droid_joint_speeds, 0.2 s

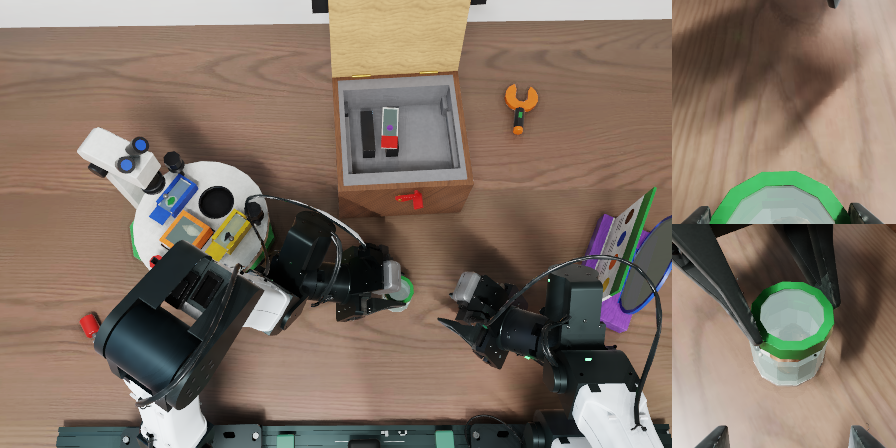R joints 2 50 13 -18 -46 -46, 190 -126 91, 39 72 -57, 88 -48 0, 38. L joints -34 110 32 36 49 34, 231 -51 52, 1 -90 -44, -100 -1 0, 44. Camera 19 23 914, 35 2 -94, 0 -100 -2

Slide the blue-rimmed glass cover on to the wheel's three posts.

[0.00, 0.00, 0.00, 0.00, 0.00, 0.00, 0.58, 0.00, -0.02, 0.00, -0.05, 0.00, 0.00, 0.58]
